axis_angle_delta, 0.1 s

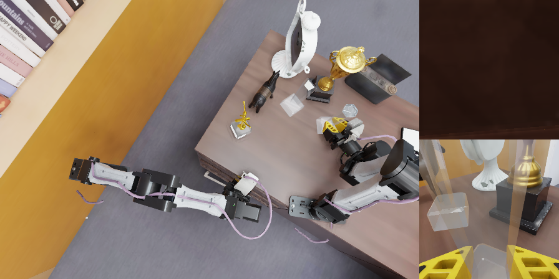R 314 -406 57, 79 59 -15, 59 -80 -4, 27. L 46 -129 -79, 52 -23 -82, -45 -90 -3, 24. Camera -20 -16 958, 22 4 -98, 16 -99 0

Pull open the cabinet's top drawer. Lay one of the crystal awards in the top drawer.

right position: 0.9 -0.2 3.4; rotation: -0.45 -0.88 0.15 12.3; gripper: 0.0
left position: -3.7 2.5 0.1; rotation: 0.75 -0.59 0.30 1.9; gripper: 0.0
